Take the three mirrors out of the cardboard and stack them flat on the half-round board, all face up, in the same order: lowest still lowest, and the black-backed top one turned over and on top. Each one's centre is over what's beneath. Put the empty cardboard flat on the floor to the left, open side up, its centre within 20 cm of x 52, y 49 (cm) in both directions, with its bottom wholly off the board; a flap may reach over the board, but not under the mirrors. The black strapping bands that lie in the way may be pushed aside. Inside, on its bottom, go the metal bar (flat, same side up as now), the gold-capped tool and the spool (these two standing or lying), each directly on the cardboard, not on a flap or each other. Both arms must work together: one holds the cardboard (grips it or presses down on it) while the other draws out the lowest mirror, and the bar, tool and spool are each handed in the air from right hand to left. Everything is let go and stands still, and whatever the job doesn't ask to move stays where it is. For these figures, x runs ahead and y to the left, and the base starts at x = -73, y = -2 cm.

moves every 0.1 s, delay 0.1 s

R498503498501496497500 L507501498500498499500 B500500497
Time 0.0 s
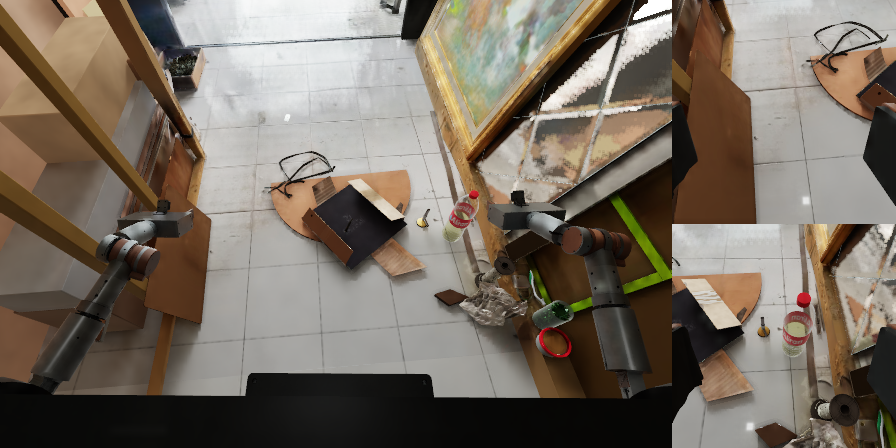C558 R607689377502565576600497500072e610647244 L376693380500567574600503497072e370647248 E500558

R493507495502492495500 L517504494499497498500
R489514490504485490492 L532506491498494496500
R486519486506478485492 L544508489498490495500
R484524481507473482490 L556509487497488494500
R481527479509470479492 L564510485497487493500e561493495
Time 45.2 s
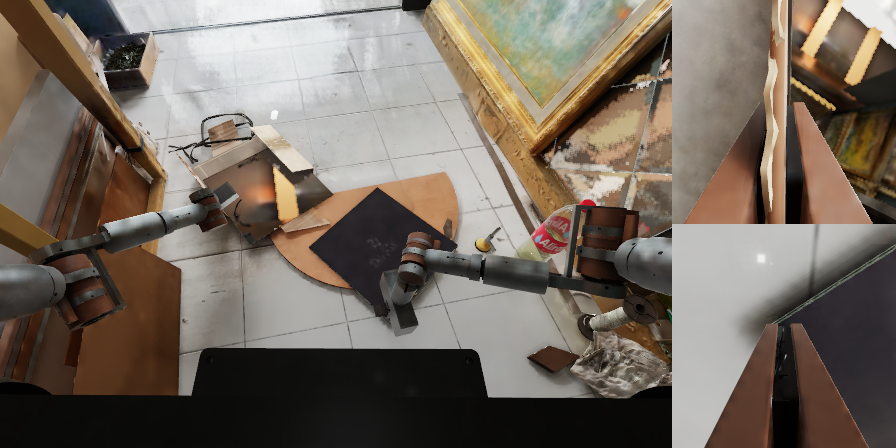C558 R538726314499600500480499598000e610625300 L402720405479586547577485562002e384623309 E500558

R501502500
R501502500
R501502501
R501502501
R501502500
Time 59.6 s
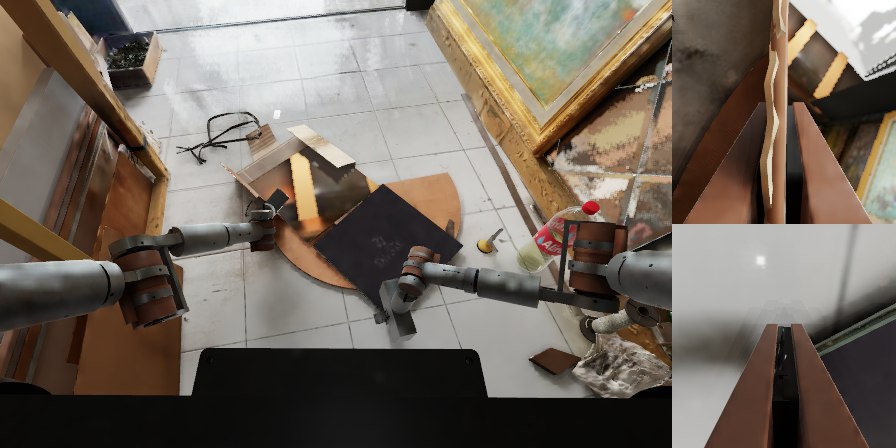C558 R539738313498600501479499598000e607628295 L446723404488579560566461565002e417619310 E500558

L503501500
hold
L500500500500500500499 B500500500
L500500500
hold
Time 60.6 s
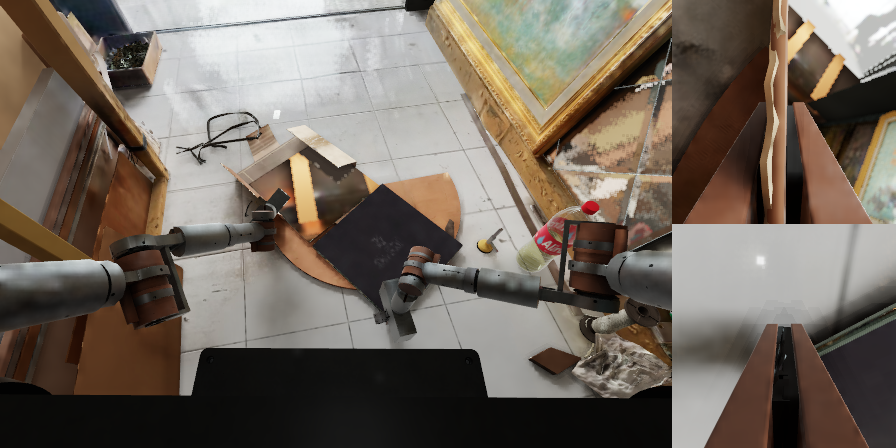C558 R539738313498600501480499598000e607628295 L447723404488579560565461565002e417619310 E500558

R501503500
R501502500 L502500498
L503501496
L504502494
L506501493
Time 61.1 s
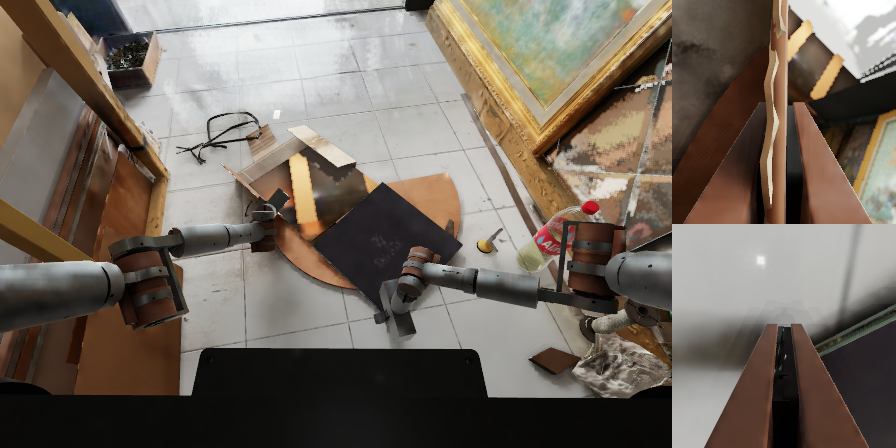C558 R539738313498600501480499598000e606629295 L447723404488579560565461565002e417620309 E500558

L506501492
L506501491
L506501491
L507501491
L507501492
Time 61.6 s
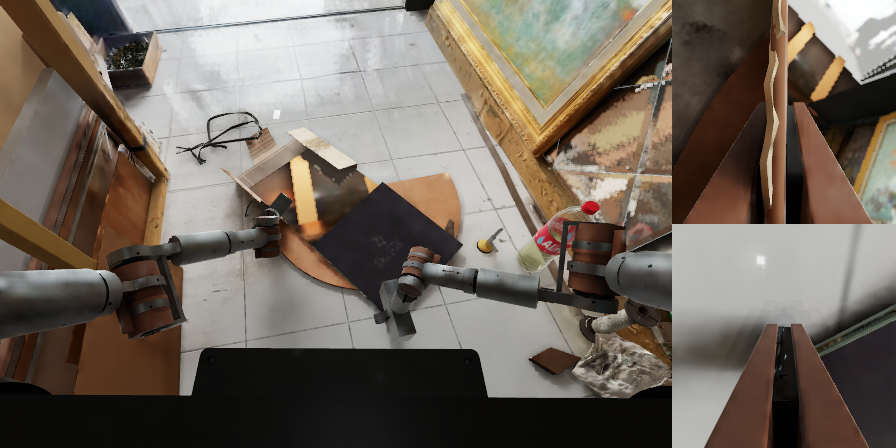C558 R539738313498600501480499598000e606629295 L449723399487579560564461566002e415623307 E500558

L507501492
L507501491
L507502491499501500499
R502501499 L507501492
L506501493
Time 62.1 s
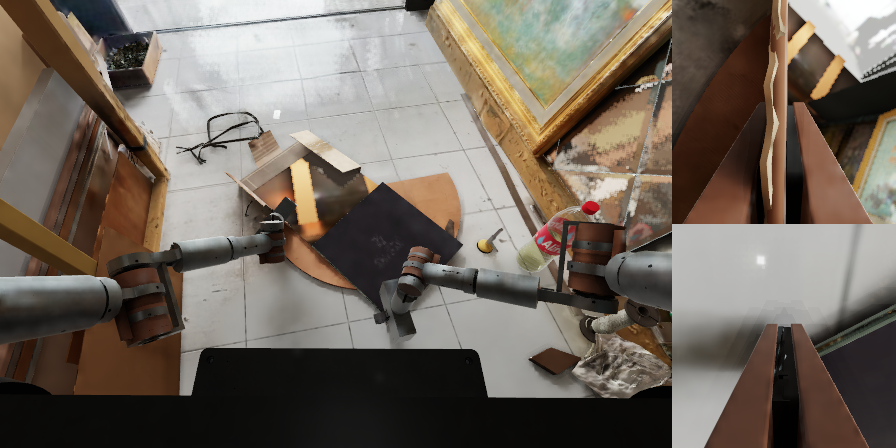C558 R539738313498600501480499598000e606629295 L453722396487579559564461566002e415625304 E500558

L505501494
L504501496
L502501498
hold
hold
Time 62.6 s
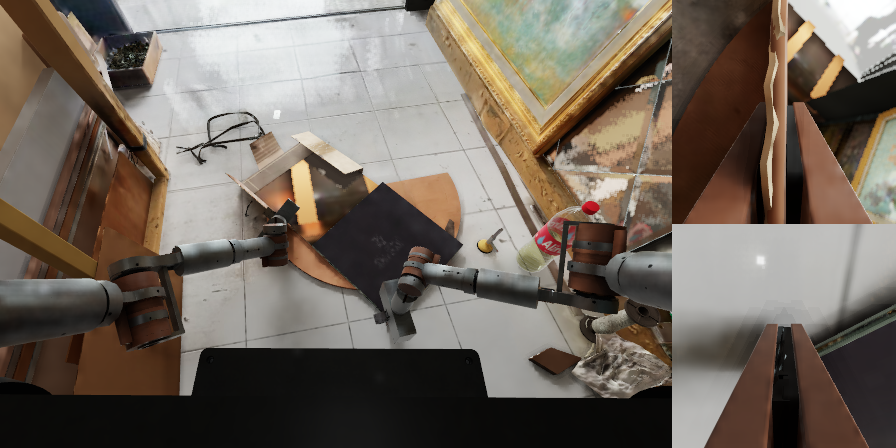C558 R539738313498600501480499598000e606629295 L454722394487579559563460566002e415625303 E500558

hold
L501500499
L502500498499501501499
L505501495498501502499
L507500494
L508500493499500501499
L508500492498500501499
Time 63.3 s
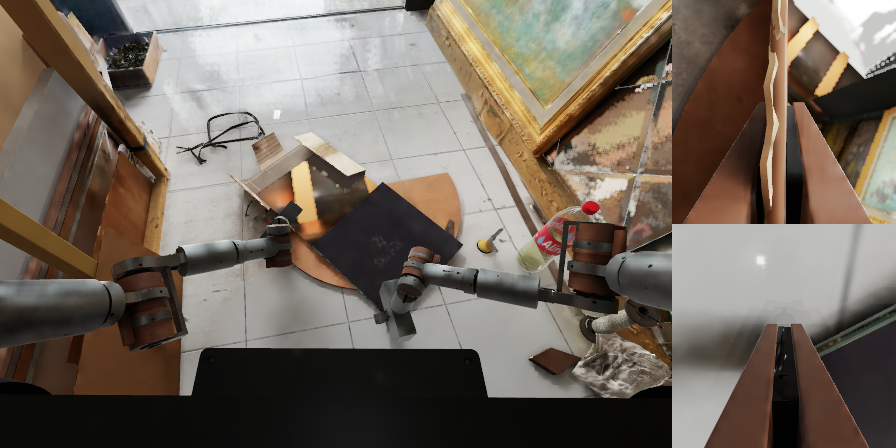C558 R539738313498600501480499598000e606629295 L456722392486580558565463566002e417625303 E500558

L509500492498500502499
L509500492
R500500500500500500500 L500500500
L500500500
R500499500 L502499498
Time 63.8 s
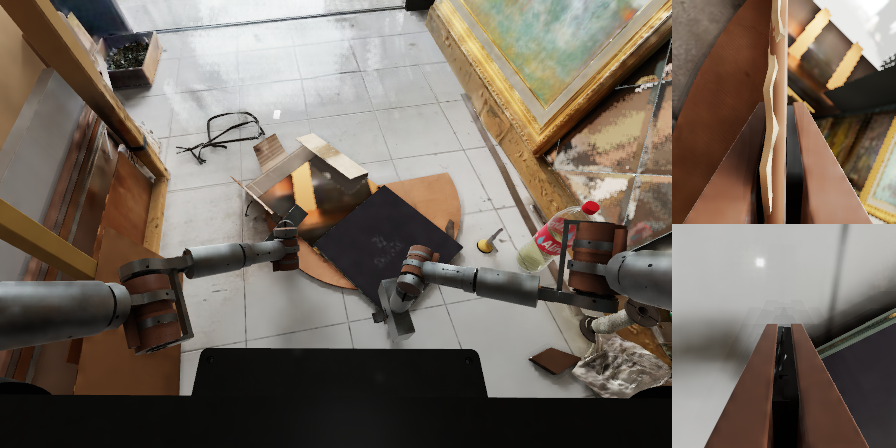C558 R537737313497600501480499598000e606628295 L459723388485581556566466567003e420625302 E500558

hold
hold
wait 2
R500496500500501499500
R500493500499502498500
R503495506
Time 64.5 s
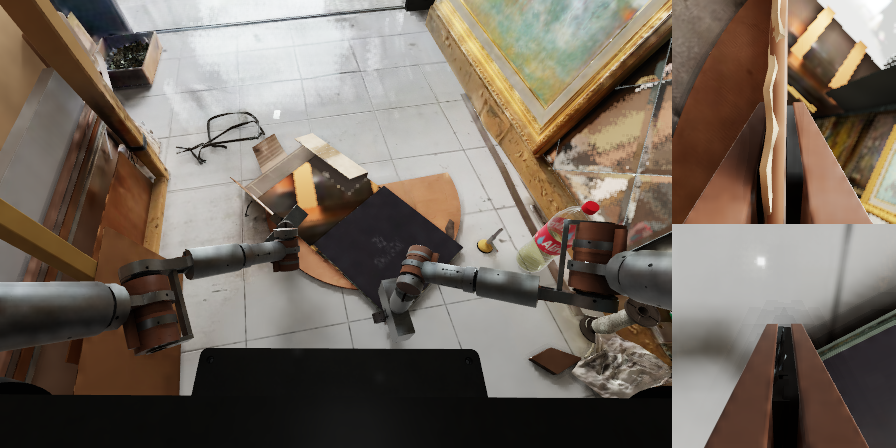C558 R538736312498600500481500598000e606628295 L459723388484581556566466567002e420625302 E500558

R504497511
R503500508
R502503505
R501505502
R500505500
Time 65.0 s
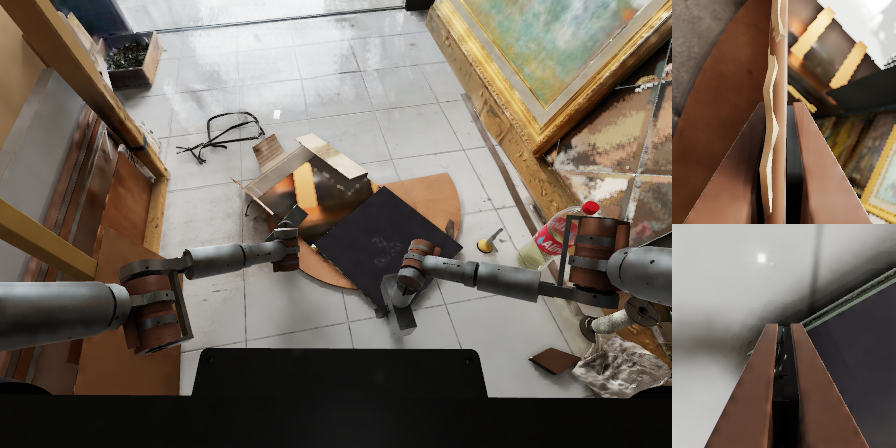C558 R540736315499600500481500598000e606627297 L459723388484581556566466567002e420625302 E500558

R500505500 L502500499
R500504500 L504500498
R500502500 L506501495499500501499
L508501493
L510500493499501501499
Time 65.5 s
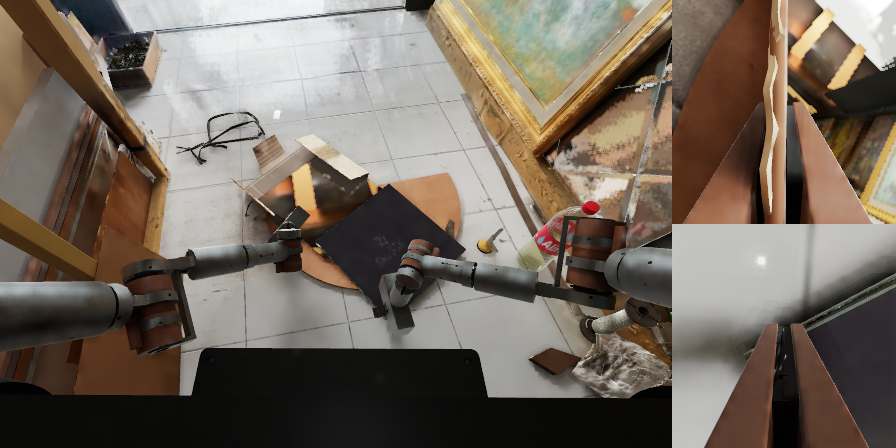C558 R538737316498600500482500598000e605628296 L461723386483582555566467568002e422624301 E500558

L510500493498500501499
L509500494
L510500494499501501499
L509500493
L509500493
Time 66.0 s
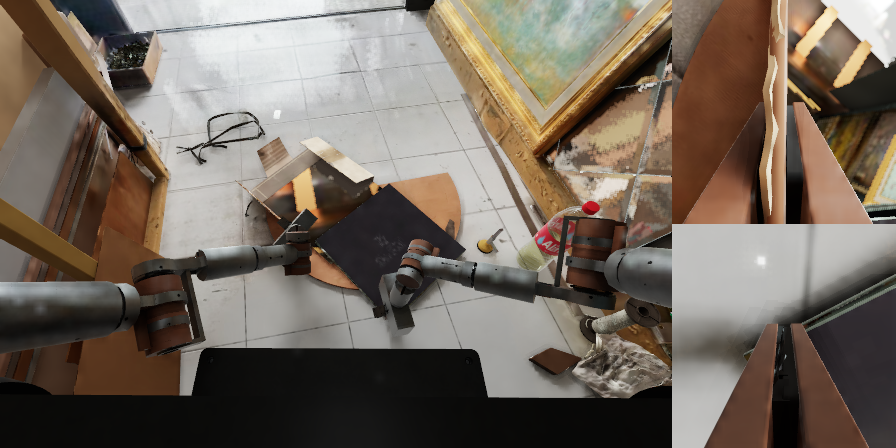C558 R538737316498600500482500598000e605628296 L465723383482582554567470568002e427623301 E500558

L508501493
L508500493
L508500493
L508500493
L508500494
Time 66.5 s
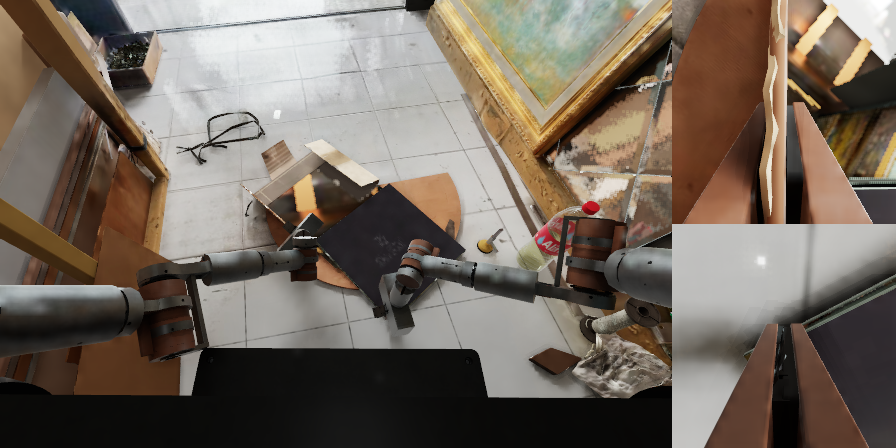C558 R538737316498600500482500598000e605628296 L469723379482583554567470568002e429623299 E500558

L508501494499500501499
L507501497
L507499500
L505499500
L504500500
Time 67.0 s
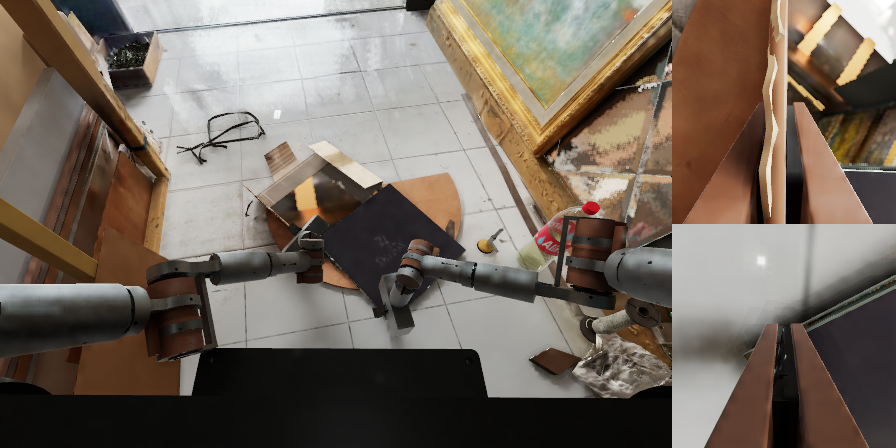C558 R538737316498600500482500598000e605628296 L472723377481583553567472568003e434621299 E500558

L502500500
hold
hold
hold
hold
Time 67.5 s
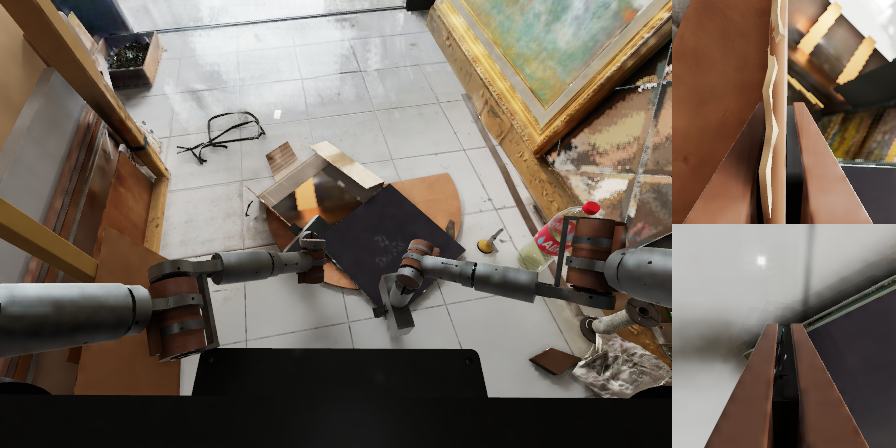C558 R538737316498600500482500598000e605628296 L473723377481583553567472568002e435620299 E500558

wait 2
R501501500 L502500500
R502501500 L502500501501500499499
R502501500 L503500502501501498499e496503499
R503501499 L503501502
R503501499 L502501502
R503501500 L502500502501500499499
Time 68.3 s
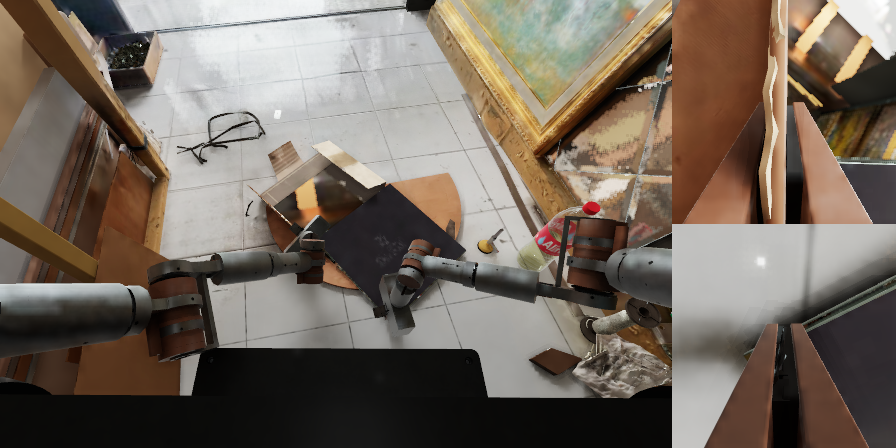C558 R538737316498600500482500598000e606628296 L474723378483583554568471567002e435620299 E500558

R502501500 Le497503499
hold
hold
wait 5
L501500501
L502500502
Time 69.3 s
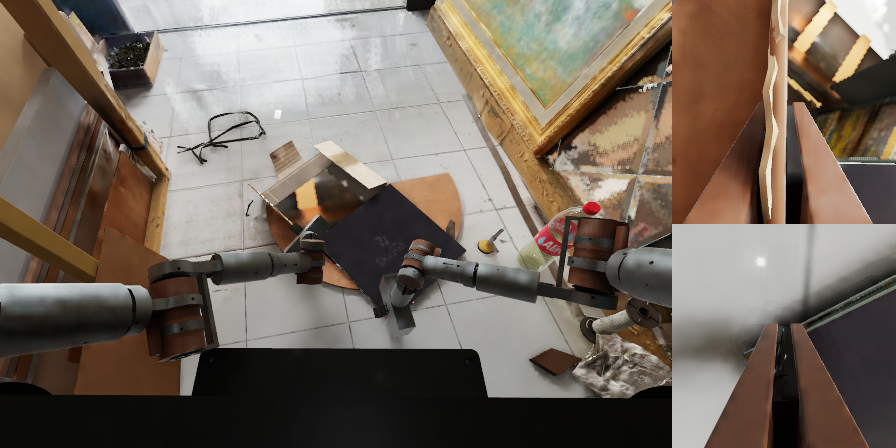C558 R538737316497600500481500598000e606628296 L475723378483582554568470566002e435620299 E500558

R501500500 L503500503
R500500500 L500500500500500500499 B500500500
R500500500 L500500500
R500499500 L494504496
R501499500 L495500496
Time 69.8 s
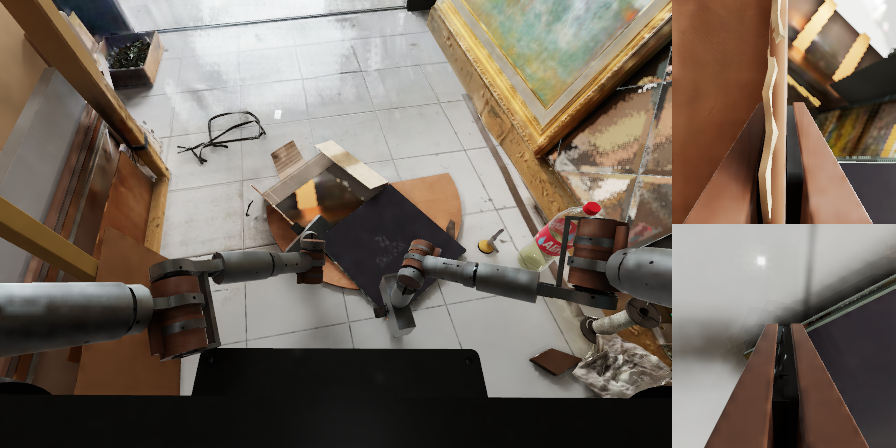C558 R538738319498600500480500598000e606630301 L473725381483582554568470567002e435622301 E500558

R501498500 L496500492
R501498500 L496502495
L497502499
hold
hold
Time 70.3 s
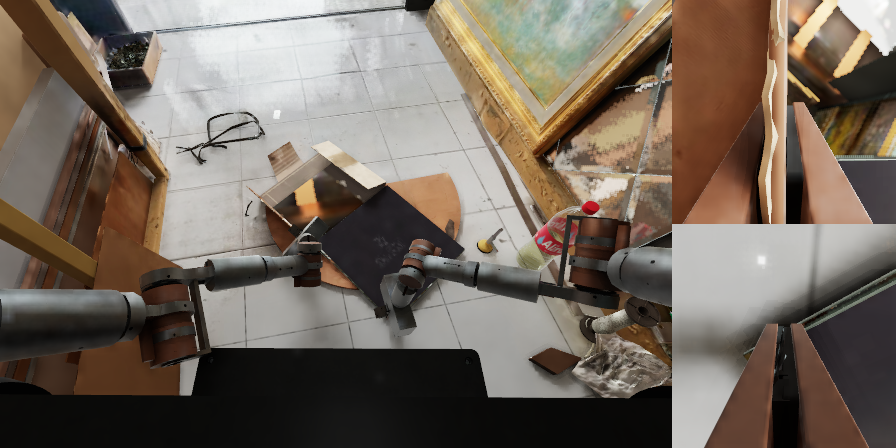C558 R539736315498600500481500598000e607627296 L474723377485583554567468567003e430624297 E500558

R500501500
R500502500
R501502499
R502501497
R503501497
R504501497
R502501498
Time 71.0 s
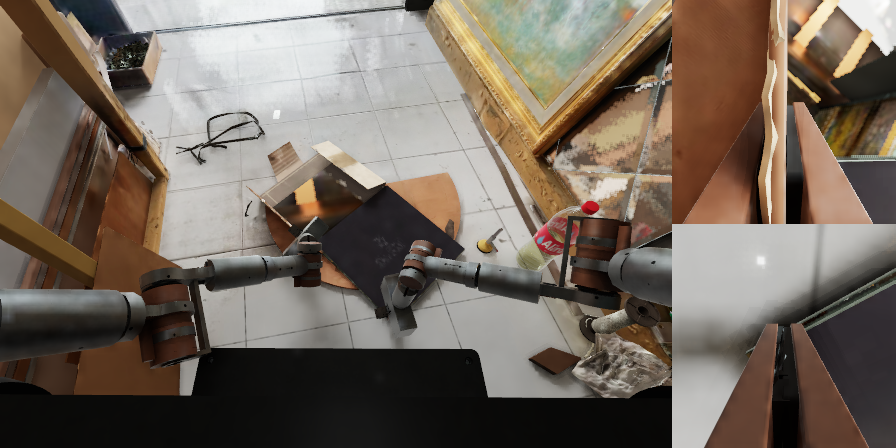C558 R540736315498600500481499598000e607628296 L474723377485583554567468567003e430624297 E500558

hold
R501495499
R501490499
R507485505503498502500
R514481509506495504500
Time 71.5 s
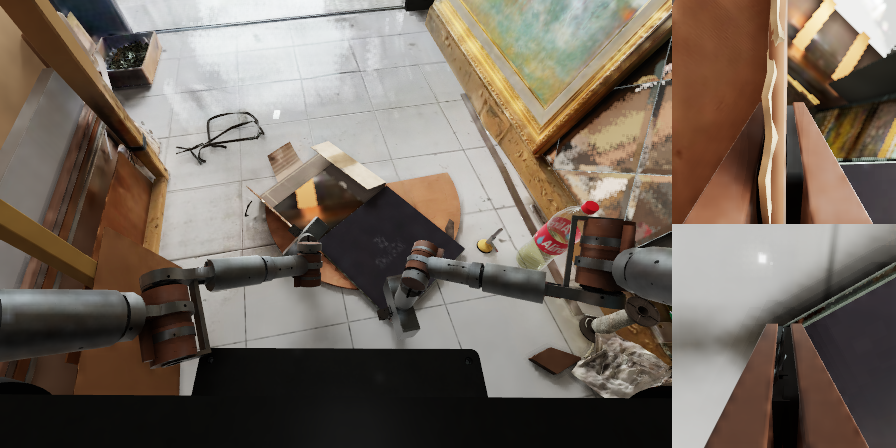C558 R541733314498600501481499598000e612627296 L474723377485583554567468567003e430624297 E500558

R532488518514490507500
R545494526520486510500
R554497527521485510500
R557498528522484511500
R558499527522484511500e565483470
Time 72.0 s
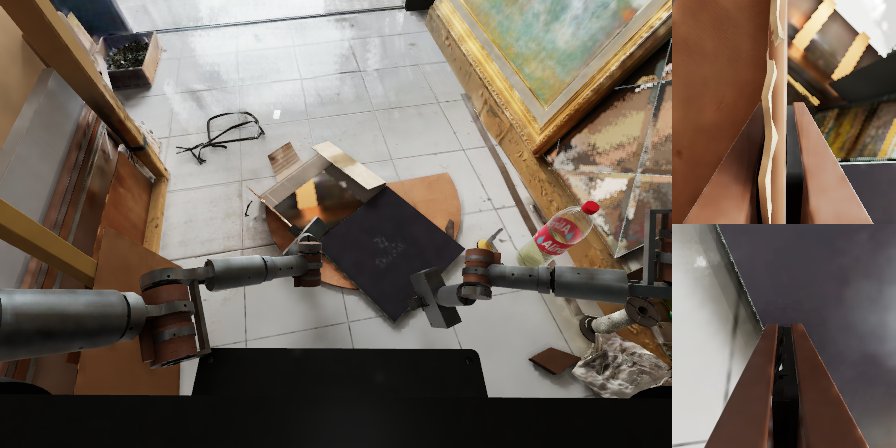C558 R560727327477592531463462585000e641620294 L474723377485583554568468567003e430624297 E500558

R558499527523484510500e556488461
R550504524520487508500
R541508521516488507500
R526515518510493505500
R511521515506496503500
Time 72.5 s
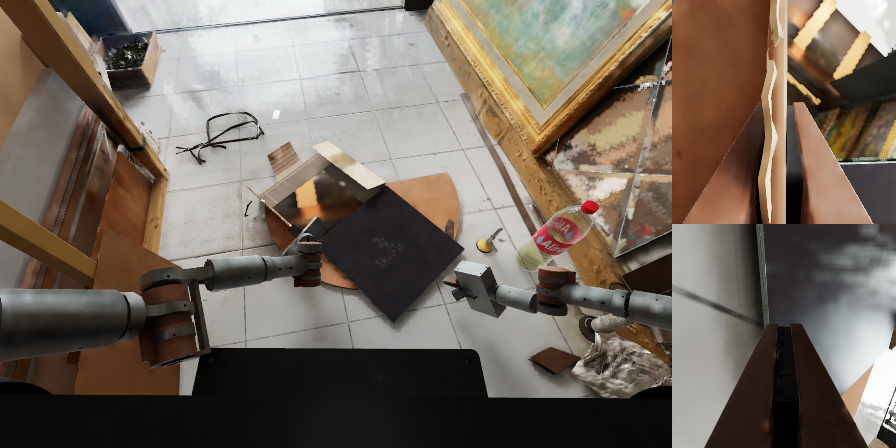C558 R584728342451570552454428552000e662618277 L474723377485583554568469566003e430624297 E500558

R501519514503498502500
R496516509501499501500
R497511507
R497507504
R498503501
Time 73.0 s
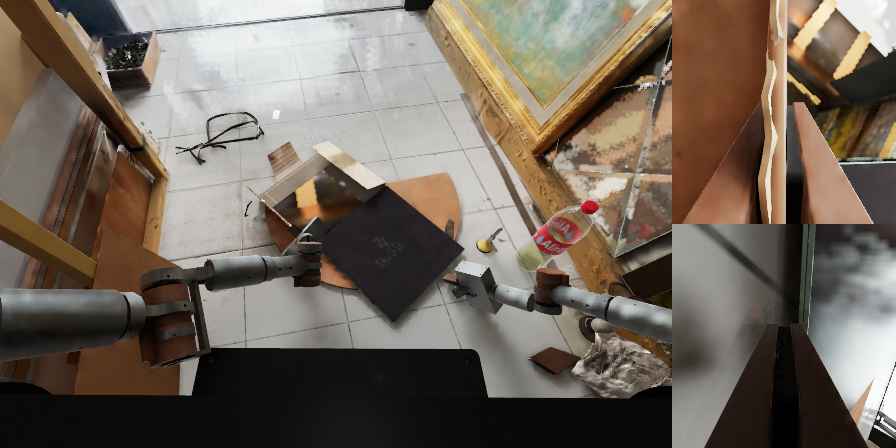C558 R586737346448566553454425548000e655624274 L474723377485583554568469566003e430624297 E500558

hold
hold
hold
R498499502
R497497504
R496497506
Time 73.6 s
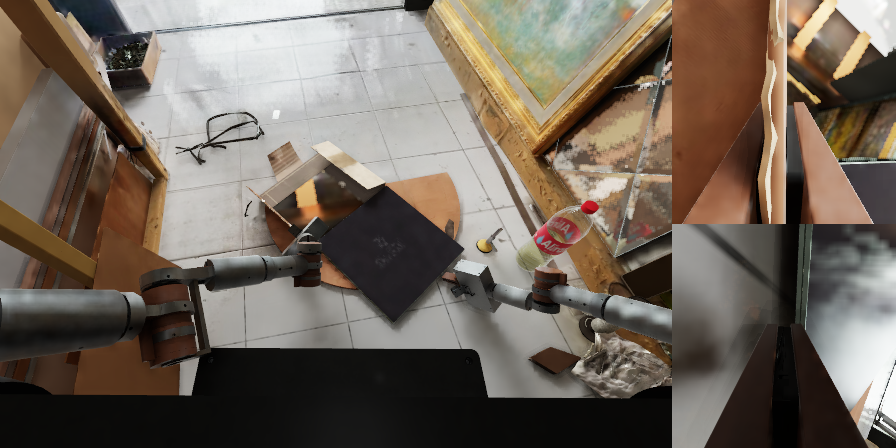C558 R585736348448566554454425548000e654625275 L474723377485583554568469566003e430624297 E500558

R495499505
R495500506
R497500506
R498499505
R500500500
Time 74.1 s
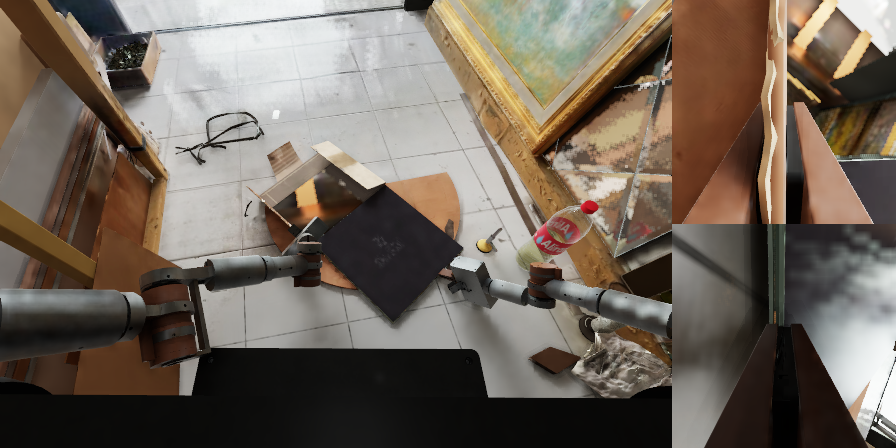C558 R583736350447566553454425547000e653624277 L474723377485582554568469566003e430624297 E500558

R500500500
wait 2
R499500502
R498499504
R498499505
R498500505
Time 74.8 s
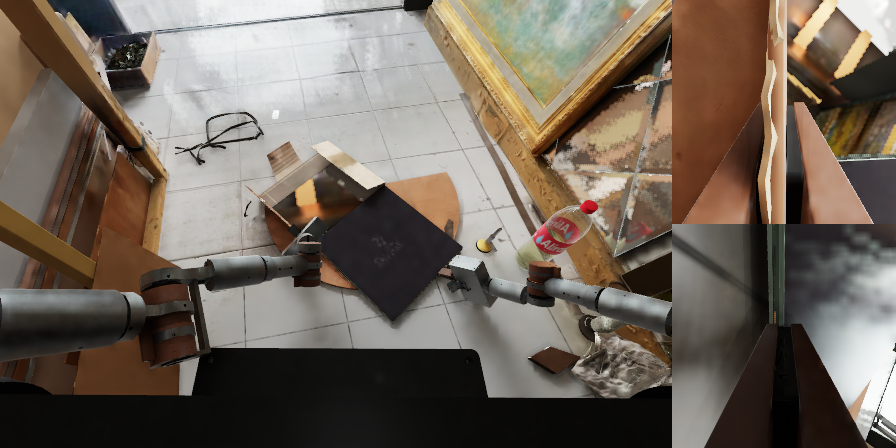C558 R583736351447566553453425547000e653624279 L473723377485582554568469566003e430624297 E500558

R497500505
R498500503
R500500500 B500500500
R500500500
hold
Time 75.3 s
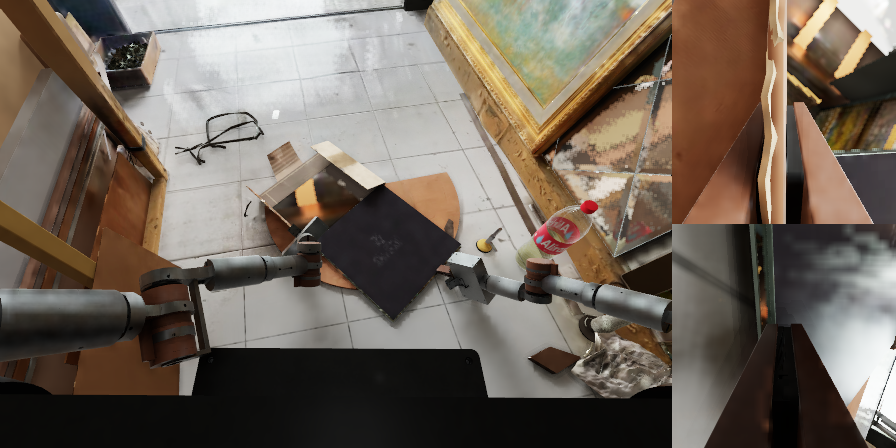C558 R581735352447566554454425548000e652624280 L473723377485582554568469566003e430624297 E500558

hold
hold
hold
R503499497
R505497495
R504494488500500501514
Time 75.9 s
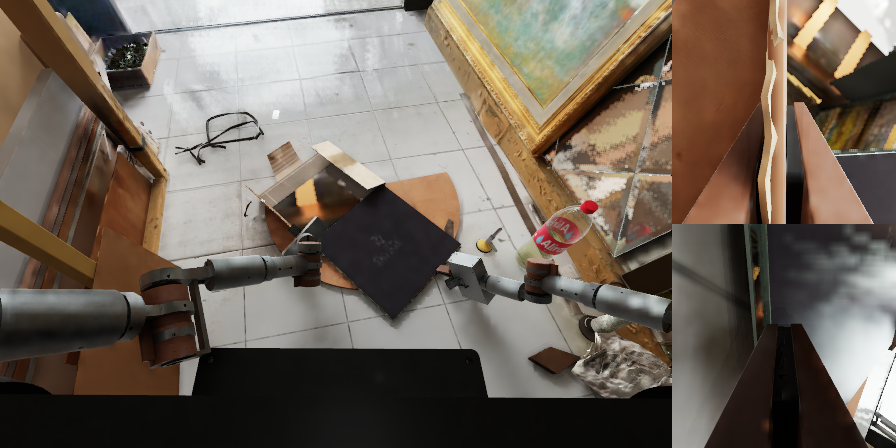C558 R581734352447566554454425547000e653624279 L473723377485582554568469566003e430624297 E500558

R502491481500500502506 L500499500
R493491474501500504500 L500496500
R484492469501500506500 L501494500
R480493466500500507511 L501492501
R477492467501500507511 L501490502
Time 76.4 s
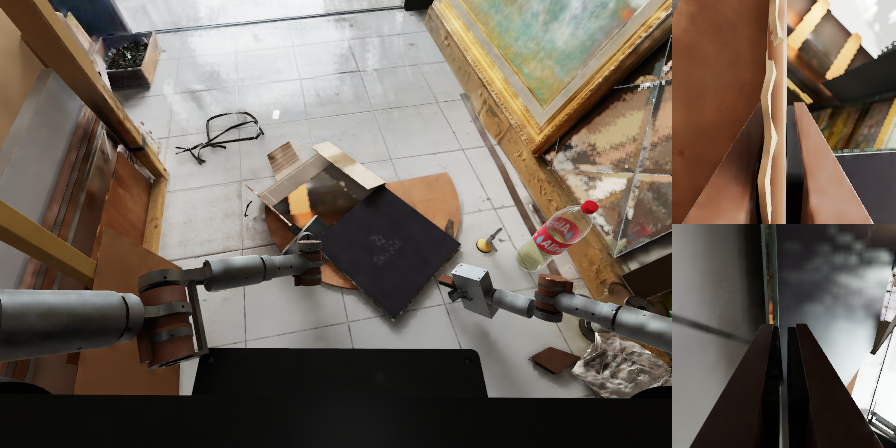C558 R578729340443561555460421546006e658625267 L474721377485583554568469566003e429625297 E500558

R476493468501500507509 L501489501
R476494469500501506506 L501489501
R478496477500501504500 L501490501
R479498482 L501490502
R484500489 L501492501
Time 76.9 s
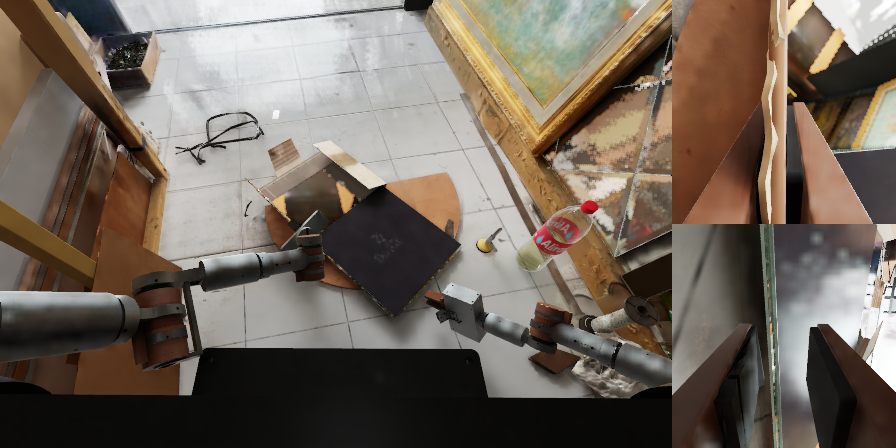C558 R565725326437554556469416545019e655631252 L474716377484583554570470565003e426626296 E500558

R489500495 L501495501
R495500498 L501498501
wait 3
R500501500
R499502501
R499502501
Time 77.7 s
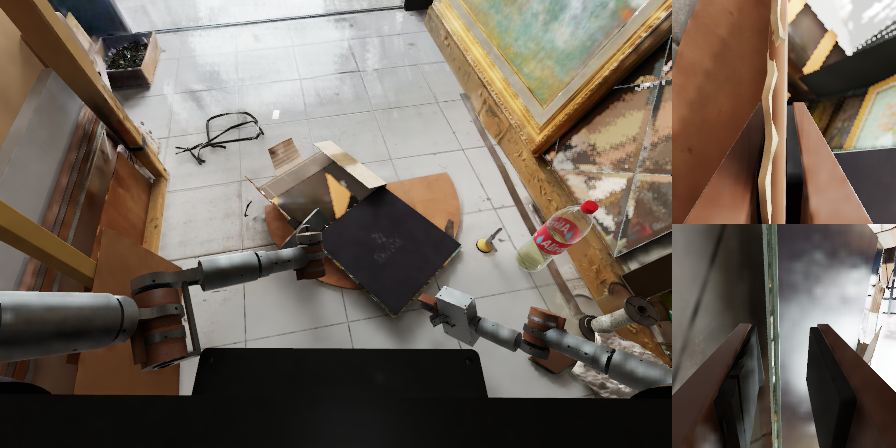C558 R561725324437554556469416545019e653632250 L474714377484583554570470565002e425627296 E500558

R499502501
R499502501
R498502501
R499502501
R499502501
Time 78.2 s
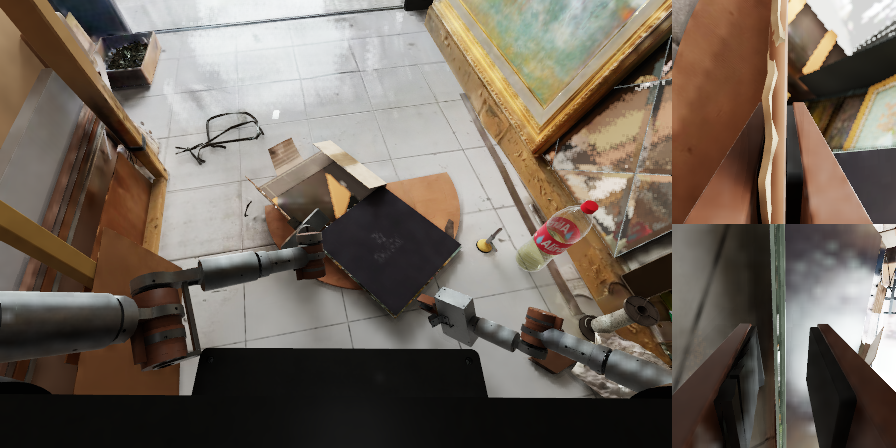C558 R561727325437554556469417545019e652633250 L474714377484583554569470565002e425627296 E500558

R499502501
R499501501
R498501501
R498502502
R499502502
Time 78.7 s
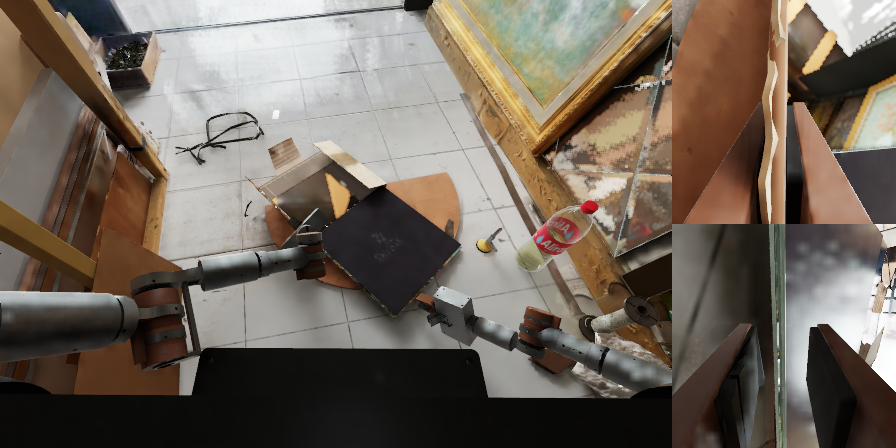C558 R560727325437554556469416545019e651633251 L474714377484583554569470566002e425627296 E500558

R499501501
R498501501
R498502501
R498502501
R498501502
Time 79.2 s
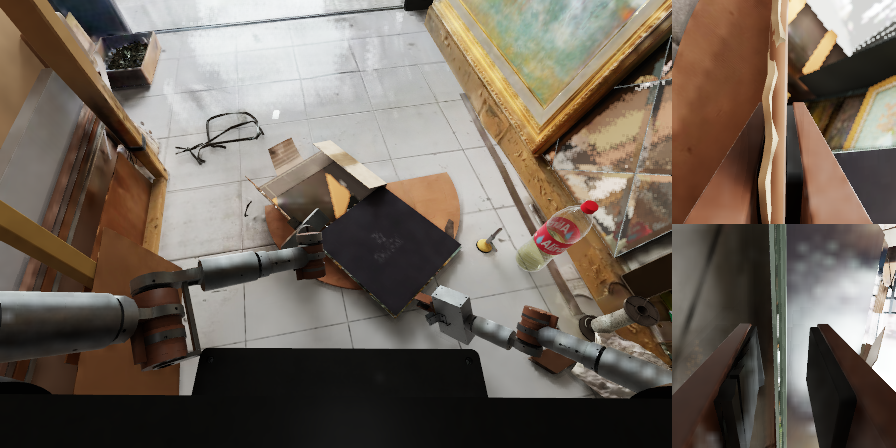C558 R559728326437554556469416545019e650634251 L474714377484583554569470566002e425627296 E500558

R499501502
R499501501
R498502501
R498502501
R498501502
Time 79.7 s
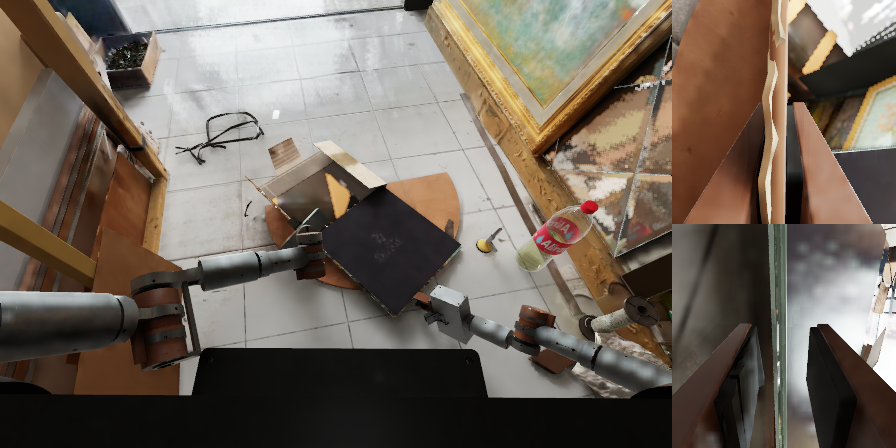C558 R559729327437554556469416545019e649634252 L474714377484583554569470566002e425627296 E500558

R498501502
R499501501
R499502501
R498502501
R498501502
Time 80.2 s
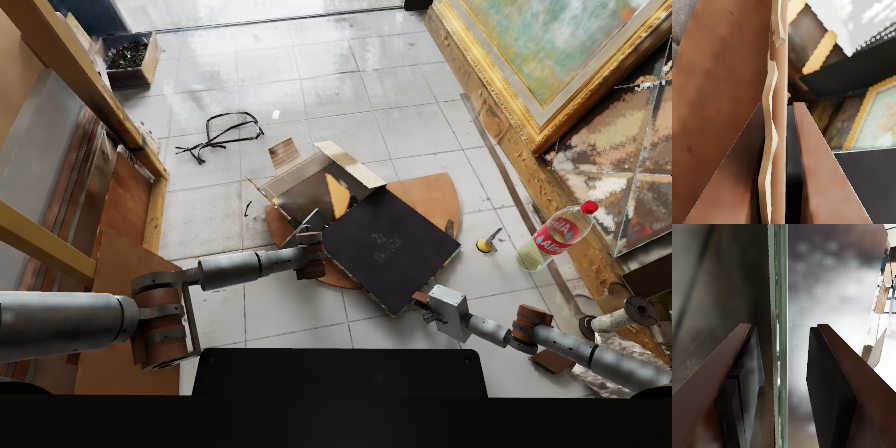C558 R558729327437554556469416545019e648635253 L474714377484583554569470566002e425627296 E500558

R499501502
R499501502
R498502501
R498502501
R499501502
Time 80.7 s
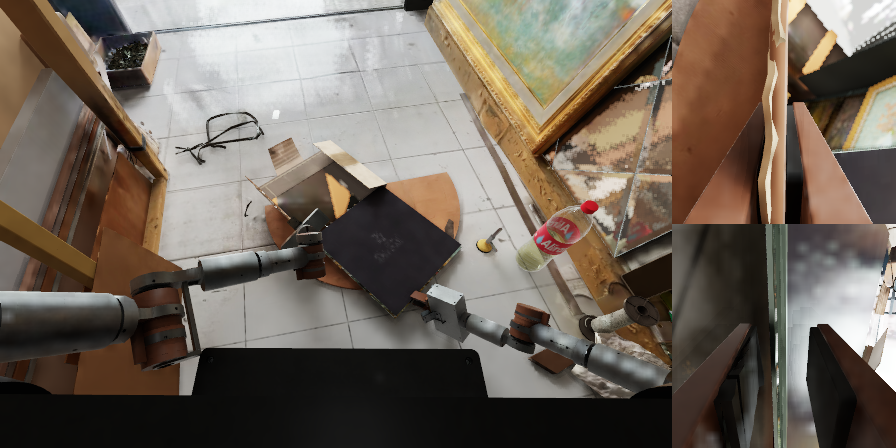C558 R557730328437554556469416545019e646635253 L474714377484583554569470566002e425627296 E500558

R498501502
R498502501
R499502501
R499501502
R498501502
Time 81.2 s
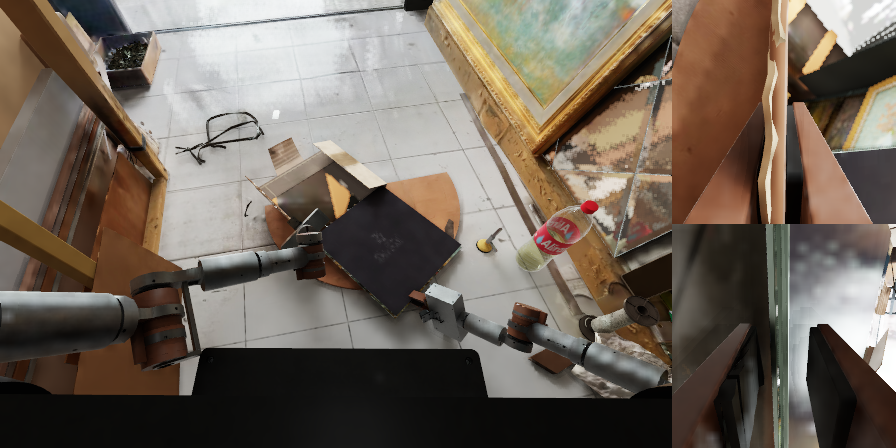C558 R556731329437554556469416545019e645636254 L474714377484583554569470566002e425627296 E500558

R498502501
R499502501
R499501502
R498501502
R500500500
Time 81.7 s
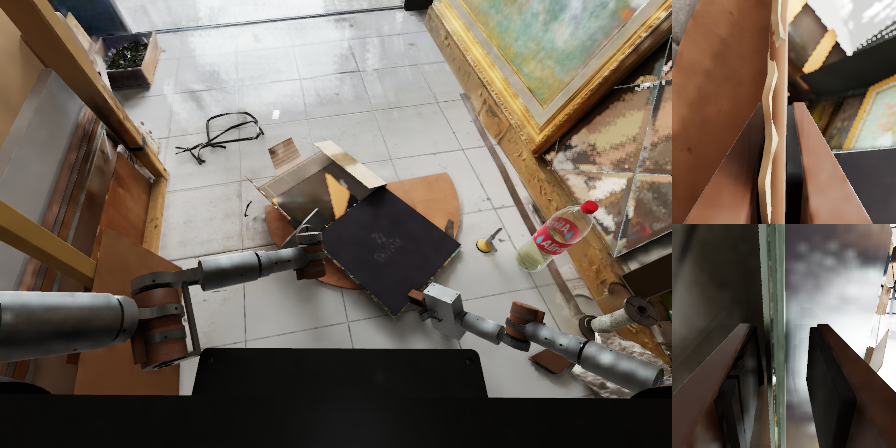C558 R555731330437554556469416545019e644636254 L474714377484583554569470566002e425627296 E500558

R500500500
hold
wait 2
R500500501500500500492
R499499501500500500492
R499497500500500500482
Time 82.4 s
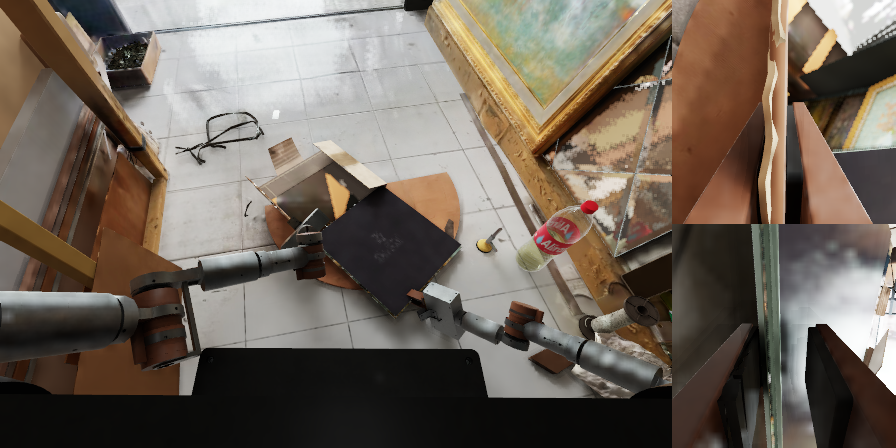C558 R555731330437554556469416545017e644636255 L474714377484583554569470566002e425627297 E500558

R500496500500500500482
R499494501500500500483
R499492502
R499494502
R498496502
